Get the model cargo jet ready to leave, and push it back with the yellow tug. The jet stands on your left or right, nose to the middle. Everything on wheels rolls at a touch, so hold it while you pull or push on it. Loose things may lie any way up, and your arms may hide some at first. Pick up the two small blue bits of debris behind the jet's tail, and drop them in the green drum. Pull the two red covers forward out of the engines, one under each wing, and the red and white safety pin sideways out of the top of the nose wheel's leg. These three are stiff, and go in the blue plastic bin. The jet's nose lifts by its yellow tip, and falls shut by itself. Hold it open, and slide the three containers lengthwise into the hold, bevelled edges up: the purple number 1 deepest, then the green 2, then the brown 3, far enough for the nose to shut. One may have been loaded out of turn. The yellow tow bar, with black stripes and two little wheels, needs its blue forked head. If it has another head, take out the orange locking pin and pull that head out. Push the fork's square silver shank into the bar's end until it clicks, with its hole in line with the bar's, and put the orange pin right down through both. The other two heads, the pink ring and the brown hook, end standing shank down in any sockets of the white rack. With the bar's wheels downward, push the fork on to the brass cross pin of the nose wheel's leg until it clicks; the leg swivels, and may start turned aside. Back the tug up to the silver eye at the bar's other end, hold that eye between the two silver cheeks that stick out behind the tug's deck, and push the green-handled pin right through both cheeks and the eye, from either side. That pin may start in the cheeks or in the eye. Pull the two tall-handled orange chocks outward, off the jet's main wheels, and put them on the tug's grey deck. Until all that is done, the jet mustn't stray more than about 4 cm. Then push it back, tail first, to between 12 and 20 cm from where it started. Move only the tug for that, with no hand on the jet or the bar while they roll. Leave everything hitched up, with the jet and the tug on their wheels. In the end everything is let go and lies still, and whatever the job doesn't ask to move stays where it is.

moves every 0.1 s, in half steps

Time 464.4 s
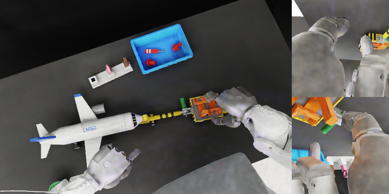C579 R554719288477597497522502402048e645667223 L489715246532594511536477590026e417631172

R524498510497500512506
R513498506498498506500
R515500506498498506511
R522502509499500508511
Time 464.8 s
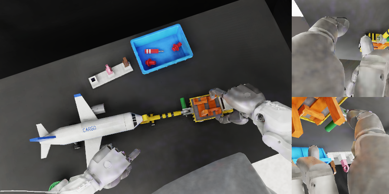C579 R558719290471596495523501403059e648663221 L489715246532594511536477590026e417631172

R524506510498500510505
R518504508497498507500
R518506508498498506506
R519508511499500508506
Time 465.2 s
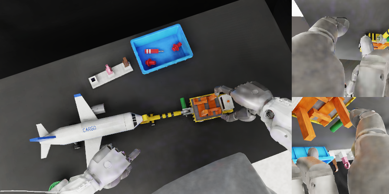C579 R563720292466594492524501403065e649661220 L489715246532594511536477590026e417631172

R519508511499500508500
R518508510497500507500
R511504505
R509504504500498504500
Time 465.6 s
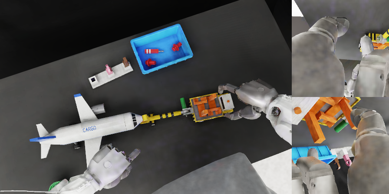C579 R566722293462592491524500403066e650660219 L489715246532594511536477590026e417631172

R510508507499498506500
R510508507498500506500
R508506506
R508506506500500504500
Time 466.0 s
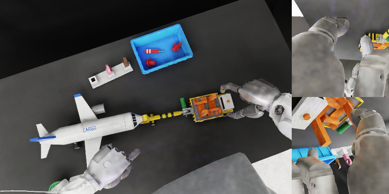C579 R568723294459590490524500403066e650660219 L489715246532594511536477590026e417631172

R507506505
R506504502498500504500
R506502502
R505504504500500504500
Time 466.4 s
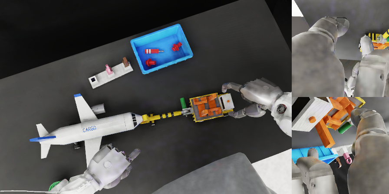C579 R570725295456589489524500403066e650660219 L489715246532594511536477590026e417631172

R503506503
R503504503
R503504503498500504500
R503504503
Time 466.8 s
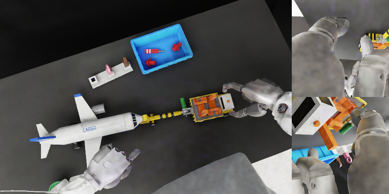C579 R571726295455588488524499403066e649660219 L489715246532594511536477590026e417631172

R503504503501498503500
R503504503500498504500
R503504503
R501504503
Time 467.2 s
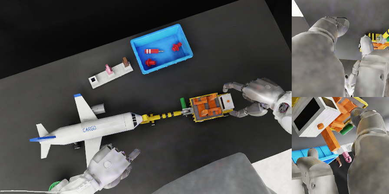C579 R571727296453587487525499403066e649661219 L489715246532594511536477590026e417631172

R503504503500500504500
R503504503
hold
hold
